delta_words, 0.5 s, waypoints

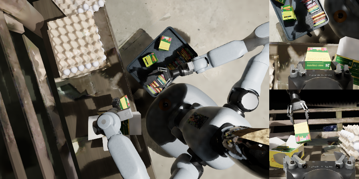R 103 1076 105, -94 7 -33, -33 4 94, 85. L -74 1009 -35, 10 97 22, 32 18 -93, 67. Camera 1242, 0 100 5, 100 0 0

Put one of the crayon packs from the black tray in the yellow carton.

R right 145 up 47 away 97 tipaway 1 cw 15 tipright 15 open 1 L left 36 down 22 near 113 tipaway 2 cw 7 tipleft 28 close 16
